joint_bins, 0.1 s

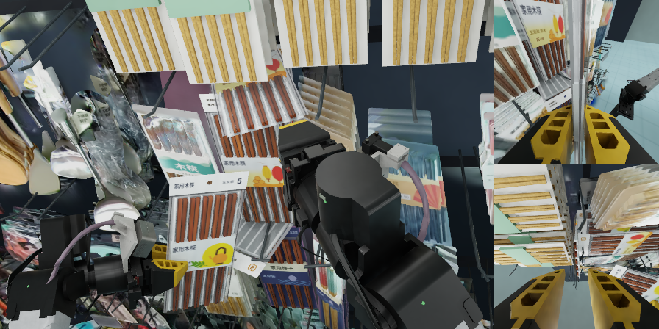R joints 45 53 95 -42 18 92, 202 -97 1341, 88 47 1, -1 4 -100, 30. L joints 11 42 57 -61 65 41, 172 110 1111, 46 -83 -31, -87 -50 4, 9. Camera -248 -204 1743, 69 26 -67, 19 -96 -18

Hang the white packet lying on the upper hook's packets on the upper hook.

126 130 129 129 126 128 80 128 129 129 126 127 129 1
